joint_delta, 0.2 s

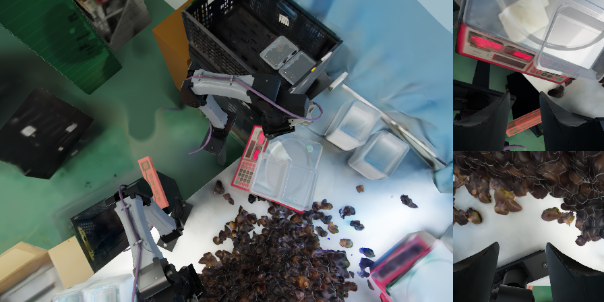R joints -38 56 65 -70 -5 -10, 156 -340 210, 43 -22 -88, -46 -89 0, 53. L joints 6 69 85 -83 4 -24, 209 228 261, 38 -3 -92, 45 -87 21, 32. Camera 168 -67 1058, -9 21 -97, 91 41 0

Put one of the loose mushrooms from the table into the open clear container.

R417459439532477462499 L478458458514492400499
